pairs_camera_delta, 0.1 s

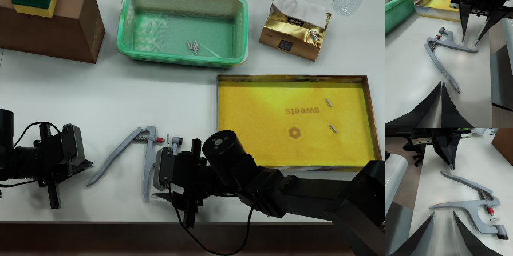R -62 111 852, -82 13 55, 11 -92 38, 35. L -207 73 859, 73 8 68, 24 90 -37, 0. Camera 850, 2 -39 -92

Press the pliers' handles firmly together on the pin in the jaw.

R: position x=-6 y=+2 z=+8 rotation rx=+0.0 ry=+0.1 rz=+0.4 grip=+1 | L: position x=+12 y=+10 z=+10 rotation rx=+0.4 ry=+1.4 rz=+1.6
